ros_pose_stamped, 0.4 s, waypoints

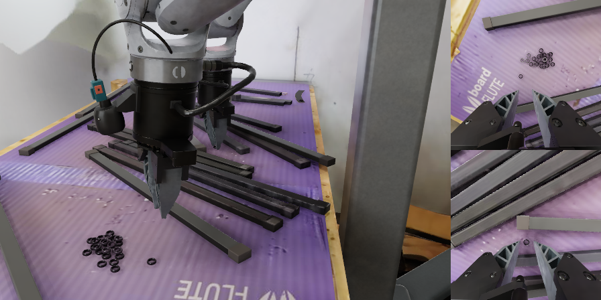R 302 -69 12, 0 0 -100, 55 -83 0, 24. L 288 302 67, 6 4 -100, 59 -80 0, 24. Camera 138 737 314, 16 -92 -36, -98 -18 0
right_pose: {position: {x: 0.3019, y: -0.0695, z: 0.0124}, orientation: {x: 0.957, y: 0.288, z: -0.002, w: 0.000}}
right_gripper: {position: 0.0239}
left_pose: {position: {x: 0.2883, y: 0.3021, z: 0.0673}, orientation: {x: -0.949, y: -0.312, z: -0.034, w: 0.012}}
left_gripper: {position: 0.0238}

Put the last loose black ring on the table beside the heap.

right_pose: {position: {x: 0.3019, y: -0.0693, z: 0.0132}, orientation: {x: 0.957, y: 0.289, z: -0.002, w: 0.000}}
right_gripper: {position: 0.0237}
left_pose: {position: {x: 0.2881, y: 0.3019, z: 0.0672}, orientation: {x: -0.950, y: -0.312, z: -0.034, w: 0.012}}
